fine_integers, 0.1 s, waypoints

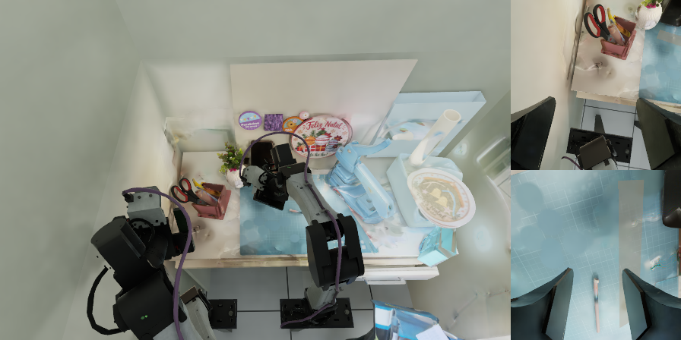R 342 -54 93, 21 41 -89, 96 -26 11, 52. L 141 205 352, 82 13 -56, 15 -99 0, 87. Camera -84 -14 985, 51 2 -86, -1 -100 -2
34181,-5353,9276,-22558,-17784,-6328,5211,14095,20466,35241,-27059,-2018,-14339,8696

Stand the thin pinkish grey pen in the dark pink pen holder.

33715,-11077,7439,-24338,-19511,-2165,5302,14135,20415,35230,-27048,-2146,-14284,8700
